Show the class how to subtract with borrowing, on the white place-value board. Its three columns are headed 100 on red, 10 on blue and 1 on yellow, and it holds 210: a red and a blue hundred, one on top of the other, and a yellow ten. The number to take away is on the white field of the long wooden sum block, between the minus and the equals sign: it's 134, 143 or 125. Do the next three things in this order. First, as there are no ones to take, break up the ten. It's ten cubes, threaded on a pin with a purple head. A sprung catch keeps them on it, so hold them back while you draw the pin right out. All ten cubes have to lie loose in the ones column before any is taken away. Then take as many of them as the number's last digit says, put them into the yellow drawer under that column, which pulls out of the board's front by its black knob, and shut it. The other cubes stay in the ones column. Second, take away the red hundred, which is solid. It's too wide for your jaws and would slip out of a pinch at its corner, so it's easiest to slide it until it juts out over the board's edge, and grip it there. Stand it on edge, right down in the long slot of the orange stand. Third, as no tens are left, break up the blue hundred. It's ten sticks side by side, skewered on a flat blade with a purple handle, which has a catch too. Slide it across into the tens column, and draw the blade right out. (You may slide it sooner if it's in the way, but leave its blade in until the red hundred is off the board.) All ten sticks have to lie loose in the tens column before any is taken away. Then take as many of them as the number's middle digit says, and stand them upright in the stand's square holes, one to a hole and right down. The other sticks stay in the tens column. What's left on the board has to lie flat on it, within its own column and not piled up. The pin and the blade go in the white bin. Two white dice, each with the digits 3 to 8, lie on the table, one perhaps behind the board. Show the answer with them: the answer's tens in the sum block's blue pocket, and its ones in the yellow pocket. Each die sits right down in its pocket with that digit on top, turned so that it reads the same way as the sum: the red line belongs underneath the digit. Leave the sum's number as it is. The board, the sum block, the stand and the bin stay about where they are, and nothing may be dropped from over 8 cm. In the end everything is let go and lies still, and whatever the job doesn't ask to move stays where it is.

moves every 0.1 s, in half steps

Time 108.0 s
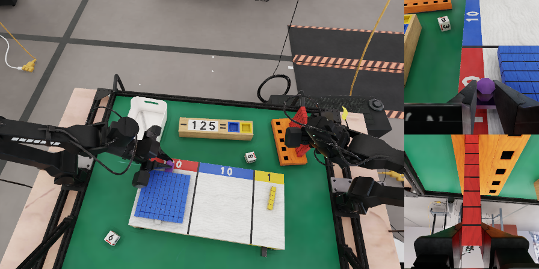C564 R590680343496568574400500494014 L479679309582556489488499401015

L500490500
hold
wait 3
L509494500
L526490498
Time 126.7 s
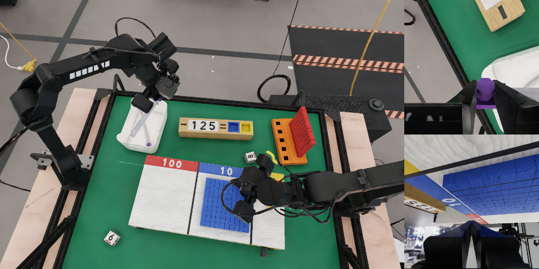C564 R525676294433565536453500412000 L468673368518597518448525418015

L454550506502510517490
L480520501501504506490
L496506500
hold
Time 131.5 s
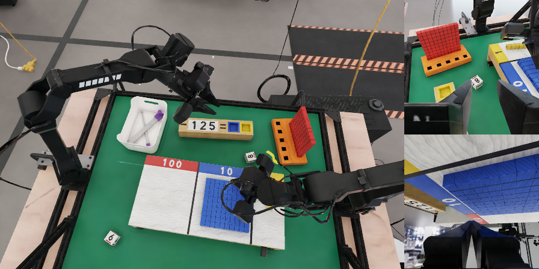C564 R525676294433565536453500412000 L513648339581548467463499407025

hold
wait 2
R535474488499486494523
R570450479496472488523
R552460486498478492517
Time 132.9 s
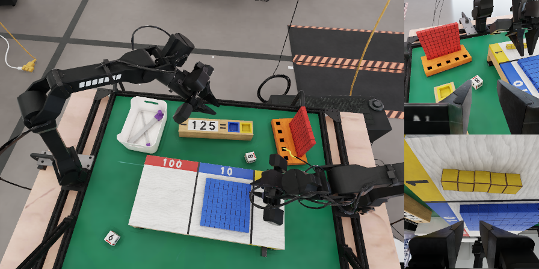C564 R541681289432572514481501402022 L513649339581548467463499407025

R534548487498480496500
R515520494499490498500
R504504500
hold
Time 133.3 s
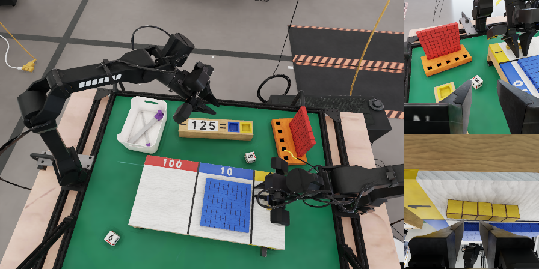C564 R544685288432572509487500401022 L513649339581548467463499407025

hold
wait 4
R485500501
R455498506
R447498508
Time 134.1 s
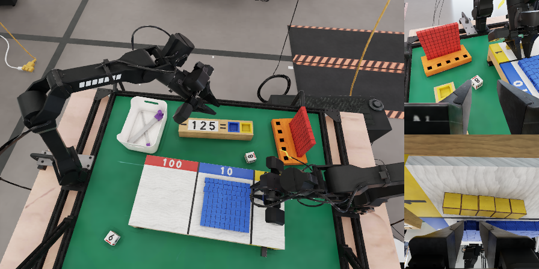C564 R539685289432573509487500401022 L513649339581548467463499407025

R469498505
R491502500
hold
hold
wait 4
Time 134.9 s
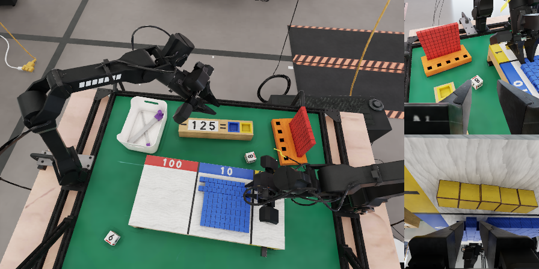C564 R537685289432573509487500401022 L513649339581548467462499407025

R500498500498500501478
R500500500498502501478
R500500500500502500487
R502502499500500500487
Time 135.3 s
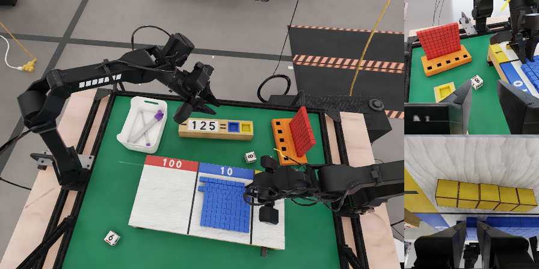C564 R537685289432572509487500401013 L513649339581548467462499407025

R502502499500500500487
hold
hold
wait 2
R500478500
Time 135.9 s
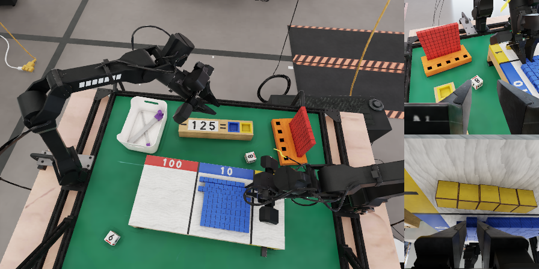C564 R537685289432572509487500401013 L513649339581548467462499407025

R501460502
R512430518512494493490
R527412538525490487490
R538402546532488483490
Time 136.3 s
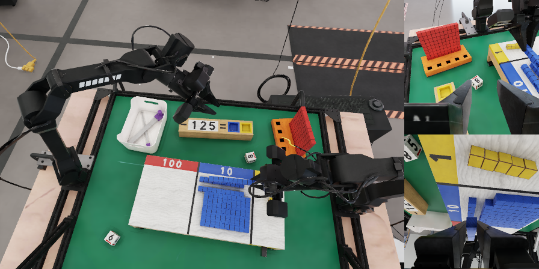C564 R540671294436575513492511401013 L513649339581548467462499407025

R537402548532490483490
R536400547533490485490
R536402547531488486490
R536404547532488483490
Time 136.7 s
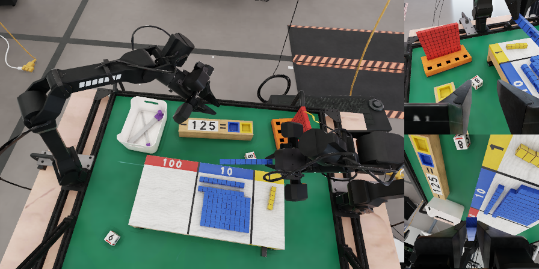C564 R547651303442578525502532405013 L513649339581548467462499407025

R536402547532488483490
R521440527519494490490
R507480510507498496490
hold
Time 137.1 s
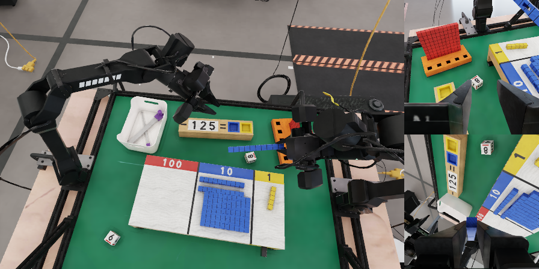C564 R551641308446578531509542410013 L513649339581548467462499407025

hold
hold
R499502503
R499508507506498494490
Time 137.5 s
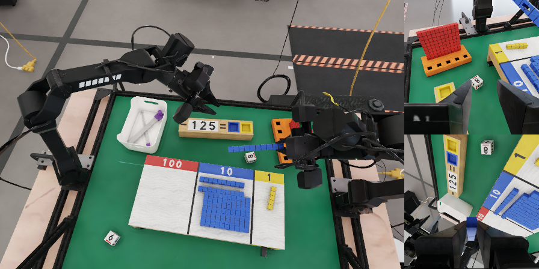C564 R551642308446578532509543410013 L513649339581548467462499407025

R502516512512494489490
R505522518520490483490
R509530525526488477490
R511534528531484472490
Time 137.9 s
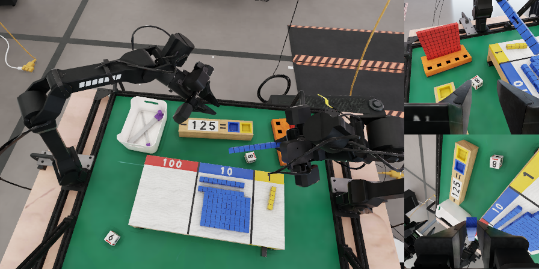C564 R552647312453579539521553418013 L513649339581548467462499407025

R512538532534480466490
R516540535536478461490
R520542537537478455490
R522540538539476450490
